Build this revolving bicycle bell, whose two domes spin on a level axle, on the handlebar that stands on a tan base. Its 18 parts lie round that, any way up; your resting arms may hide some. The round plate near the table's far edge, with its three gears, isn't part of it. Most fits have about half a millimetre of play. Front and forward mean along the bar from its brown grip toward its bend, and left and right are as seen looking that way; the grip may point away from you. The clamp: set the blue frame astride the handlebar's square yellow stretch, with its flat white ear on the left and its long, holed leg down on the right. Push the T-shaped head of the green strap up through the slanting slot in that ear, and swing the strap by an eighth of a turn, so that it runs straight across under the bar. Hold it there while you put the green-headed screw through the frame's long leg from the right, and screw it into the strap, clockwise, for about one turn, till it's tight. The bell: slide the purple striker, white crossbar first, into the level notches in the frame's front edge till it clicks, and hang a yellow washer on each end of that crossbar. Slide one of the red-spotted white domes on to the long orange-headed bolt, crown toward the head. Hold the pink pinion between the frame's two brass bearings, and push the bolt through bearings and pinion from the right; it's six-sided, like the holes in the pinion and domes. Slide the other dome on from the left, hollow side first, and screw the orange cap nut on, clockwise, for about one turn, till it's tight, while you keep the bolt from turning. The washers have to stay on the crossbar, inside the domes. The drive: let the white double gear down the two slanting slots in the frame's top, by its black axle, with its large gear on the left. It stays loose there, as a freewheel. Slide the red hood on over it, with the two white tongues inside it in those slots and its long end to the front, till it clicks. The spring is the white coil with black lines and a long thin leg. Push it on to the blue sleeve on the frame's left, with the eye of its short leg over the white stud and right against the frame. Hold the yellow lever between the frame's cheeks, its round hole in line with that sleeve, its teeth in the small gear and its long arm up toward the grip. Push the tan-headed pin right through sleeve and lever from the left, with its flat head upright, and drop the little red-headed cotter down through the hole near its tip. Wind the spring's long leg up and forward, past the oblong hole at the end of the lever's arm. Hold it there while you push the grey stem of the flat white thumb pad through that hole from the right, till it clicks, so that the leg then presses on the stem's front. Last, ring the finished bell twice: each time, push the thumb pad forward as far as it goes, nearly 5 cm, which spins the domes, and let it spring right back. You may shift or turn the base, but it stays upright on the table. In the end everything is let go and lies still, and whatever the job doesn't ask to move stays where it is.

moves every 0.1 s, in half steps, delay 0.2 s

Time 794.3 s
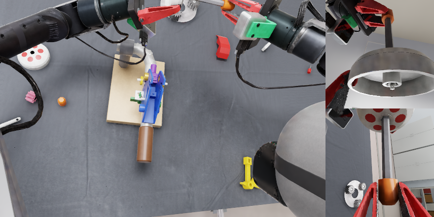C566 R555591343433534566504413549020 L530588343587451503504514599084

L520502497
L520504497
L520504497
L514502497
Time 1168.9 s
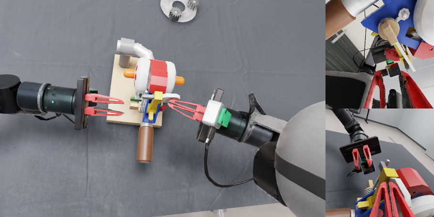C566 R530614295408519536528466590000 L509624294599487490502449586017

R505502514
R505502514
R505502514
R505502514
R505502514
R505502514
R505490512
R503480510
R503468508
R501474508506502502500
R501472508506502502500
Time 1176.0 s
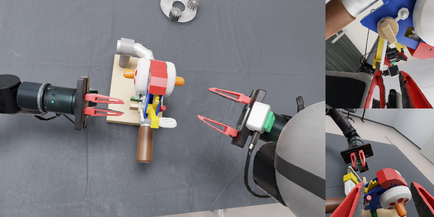C566 R544601291410518539531464588048 L509624294599487491502449586017

hold
hold
hold
hold
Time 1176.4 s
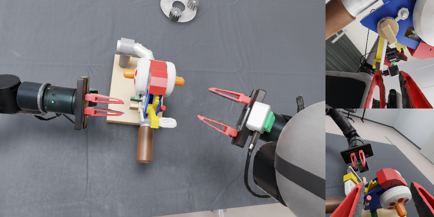C566 R543601291410518539531464588048 L509624294599487491502449586017

done
